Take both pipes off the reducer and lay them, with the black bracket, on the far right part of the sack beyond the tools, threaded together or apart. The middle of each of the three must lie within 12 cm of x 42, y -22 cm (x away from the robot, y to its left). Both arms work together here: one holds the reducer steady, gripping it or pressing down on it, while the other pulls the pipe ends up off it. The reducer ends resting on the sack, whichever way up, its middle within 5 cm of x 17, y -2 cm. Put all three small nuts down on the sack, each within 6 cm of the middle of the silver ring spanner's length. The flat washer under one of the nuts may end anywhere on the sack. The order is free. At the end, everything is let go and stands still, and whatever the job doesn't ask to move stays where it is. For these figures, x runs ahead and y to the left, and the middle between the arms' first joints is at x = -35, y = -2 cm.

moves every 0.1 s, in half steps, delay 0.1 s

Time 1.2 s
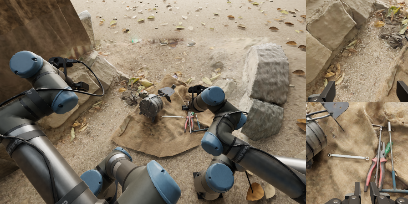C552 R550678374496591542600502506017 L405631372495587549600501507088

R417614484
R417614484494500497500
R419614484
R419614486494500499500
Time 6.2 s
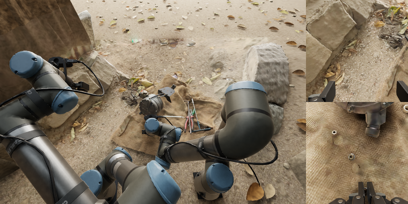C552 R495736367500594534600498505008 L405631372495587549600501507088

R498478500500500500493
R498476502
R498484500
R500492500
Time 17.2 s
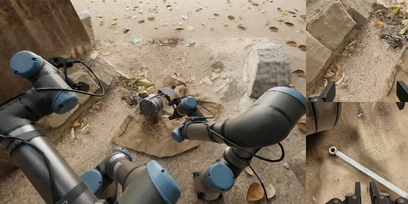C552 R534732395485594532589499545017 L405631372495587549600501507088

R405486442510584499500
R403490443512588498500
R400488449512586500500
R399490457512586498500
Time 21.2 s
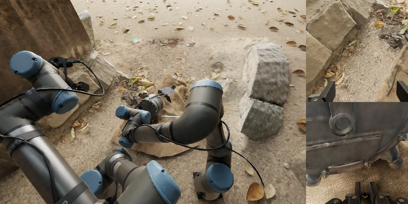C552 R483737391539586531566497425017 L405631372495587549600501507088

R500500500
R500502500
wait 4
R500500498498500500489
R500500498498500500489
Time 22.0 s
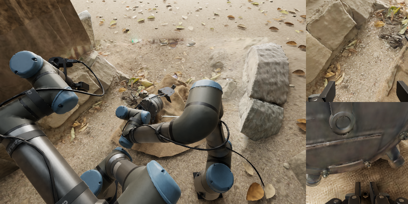C552 R483738391539586532566497425017 L405631372495587549600501507088

R500498498500500500490
R498496500
R498490502500500500493
R498484500500500500493
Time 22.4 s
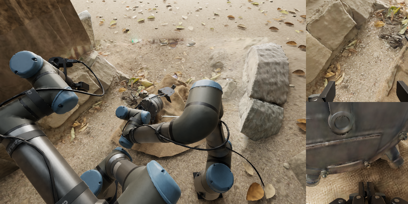C552 R483738391540586531566497425008 L405631372495587549600501507088

R498476502500500500493
R498474502
R498480502
R498488502
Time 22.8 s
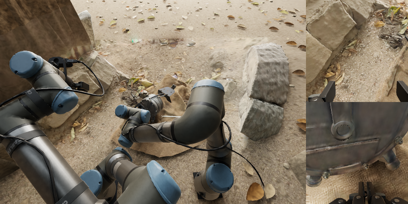C552 R483735391540586531566496425008 L405631372495587549600501507088

R498494502
R498494502
R498494502
R498496502
hold
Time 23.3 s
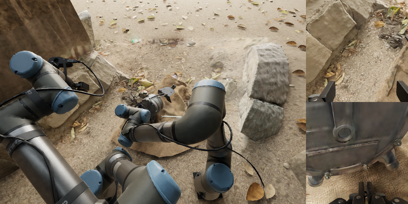C552 R483734391540586531566497425008 L405631372495587549600501507088

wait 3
R495492491
R492482483500496500493
R520478458496474501493
R553480443493452503493
R588484438490432503493
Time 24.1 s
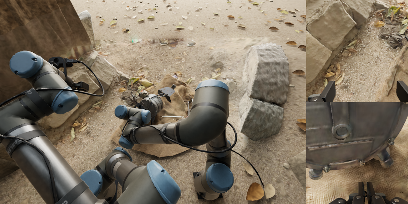C552 R484731386536587534573496431008 L405631372495587549600501507088

R597484447490426503493
R604490469490422503493
R601494486490422503493
R601498513490422503493
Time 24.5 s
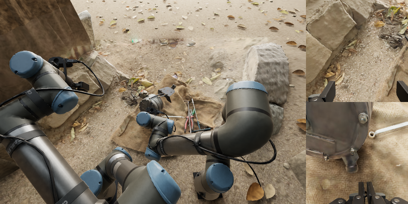C552 R502728378517590540596495472008 L405631372495587549600501507088

R599498525490420503493
R600502551490422503493
R597506567490422503493
R589516582492430503493
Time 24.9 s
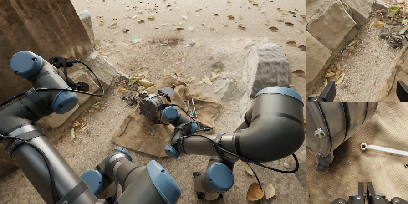C552 R520727385495593537598497522008 L405631372495587549600501507088

R581526581492436503493
R547538553494462501493
R523548524496482499493
R500542500
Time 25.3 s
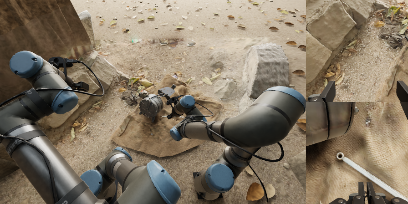C552 R532732397482594529585500553008 L405631372495587549600501507088

R502532498
R501514496
R503510496
R503504496
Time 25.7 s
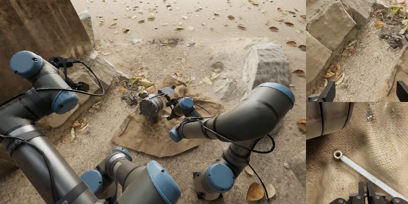C552 R532736398482594529584500554008 L405631372495587549600501507088

R501504496
R501504496
R501504496
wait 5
R500500500500500500514 L509508507498496500492
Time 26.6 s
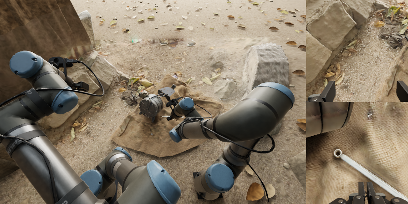C552 R532737397482594529584500554008 L405631372495587549600501507088

R500498500500500500510 L520514515494492499492
R500484498500500502510 L547536539486482498492
R501468496 L565550554480476499500
R493434507495520505500 L590566574476468499500
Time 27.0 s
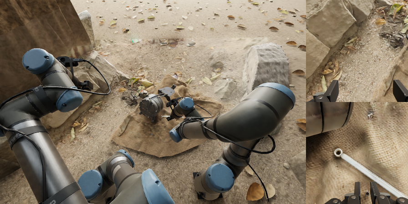C552 R532736397482594528584500554018 L411635376493589544599501514080

R487412522491542509500 L597570581474464498500
R478402541486566516500 L604576588472460498500
R476410551483574518500 L604576588472460498500
R475416559481580519500 L605578584470460498500
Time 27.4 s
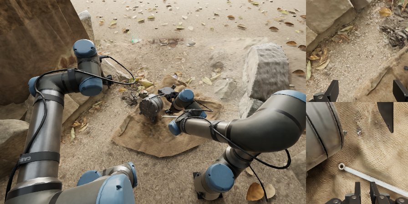C552 R529720402483595526597511522017 L431650393485596523592505539080

R475418559479580519500 L605576584470462498500
R475422561479580519525 L605576584470462498500
R473426563479580519525 L605576586472462498500
R472432567481580517525 L605578586472460498500
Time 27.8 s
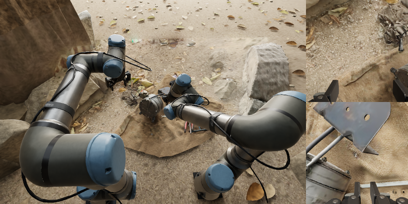C552 R525707411484596522595521477024 L448662406483599503582512556080

R472434569479582519512 L607576586472460500500
R472440567481576517500 L607578584470460500500
R474444565481572517500 L609576585470460498500
R481460546488552512500 L598572577474464496500
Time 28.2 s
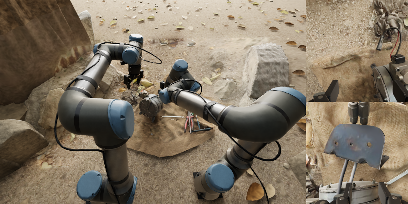C552 R520696423483597518569524432043 L467676422486597481565523572080

R489472533491536509500 L589564572476468499500
R496488514495514503500 L562546549484478500500
R499494508498506502500 L543532535488484500500
L518514513496494499500
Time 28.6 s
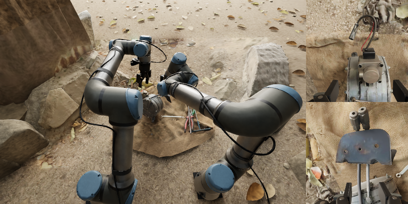C552 R517691428482597516552523418043 L481686433492594466552533579080

L509506507
L500502498
hold
hold
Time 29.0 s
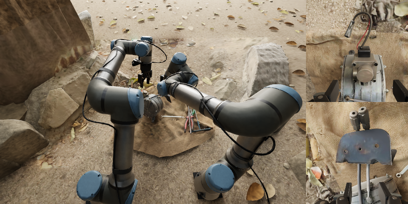C552 R517691428482597516552523418043 L483688434493593465550534580080

hold
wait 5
R498510502 L498512498
R495524503 L497524493
R489552508500500498500 L494552483
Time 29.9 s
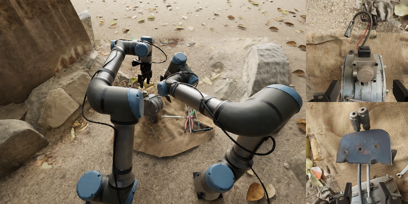C552 R517692429482597516552524418043 L483689434493593465550534580080

R484574510 L493568477500500498500
R484576510 L493568477
R489564508 L494552483
R491546507 L496536487
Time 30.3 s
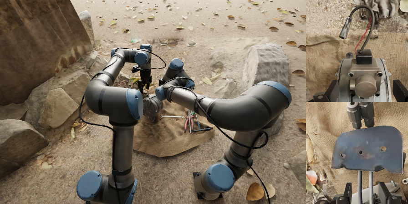C552 R515703431482597517552524418043 L482700430493593465551533579080

R493538505 L497530490
R493532503 L499516494500500500460
R495534503 L498508498500500500460
R493532503 L498500500500498500460
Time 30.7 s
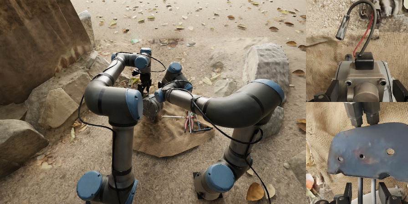C552 R514709432482597517552523418043 L482704429493593465551533579071

R495530503 L498500500500498500460
R496518501500500498460 L500500500500498500460
R498510500500500498460 L500500500500500500460
R498504500500500498460 L500500500500500500460
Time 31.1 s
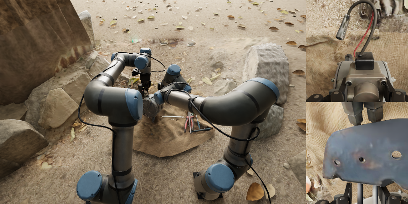C552 R513713432483597517552523418034 L482705429494594465550533580052

R498502500500500500474
R498504498500500500476
R498504498498500500478
R501506496498500498483
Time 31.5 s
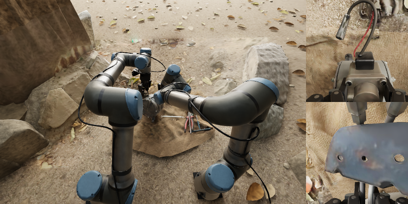C552 R513713433483597518552524418017 L482704429494594465551533580052

R501506496498500498485
R501506496498500498488
R501506496498500500489
R501506496498500500489
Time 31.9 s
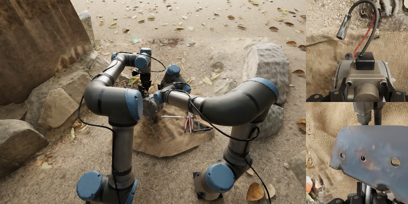C552 R513713433483597518551524418012 L482704429494594465551533580052

R501506496
R501508496
R501508496
R503504496
R502500498
R504494499
R506490501
R506486503
R507482505 L496502501
R507480505500500500492 L496502501
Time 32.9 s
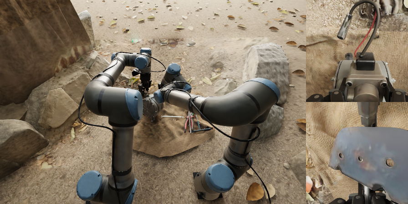C552 R514711433483597516552523417008 L482704428494594465551533580052

R509474505500500500492 L496502501
R511468510500500500492 L496502501
R511468510 L496502501
R509470509 L496502501
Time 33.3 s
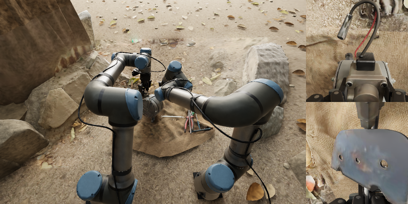C552 R515707433483597516552523417008 L482704429494594465551533580052

R503476505
R501484504
R500492502
R500496502
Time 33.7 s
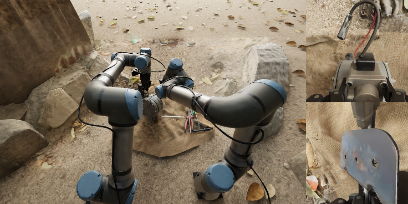C552 R516704434483597516552523417007 L482704429494594465551533580052

R498496502
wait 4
R504496515510502499493
R510494528518506501493
R523490564538512502493
R532486587552518504493
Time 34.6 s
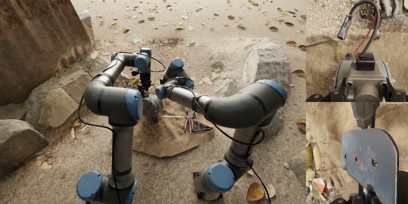C552 R517702438483595524550530419007 L482704429494594465551533580052

R540492611562522505493
R544502614562524507493
R544522614557522508493
R543534609553520508493
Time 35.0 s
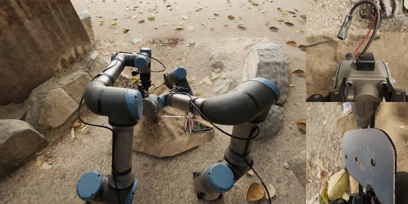C552 R524700458485578560538561430007 L482704429494594465551533580052

R531560577533514511493
R519570547514510514493
R517566523495504523493
R522556517488502527493
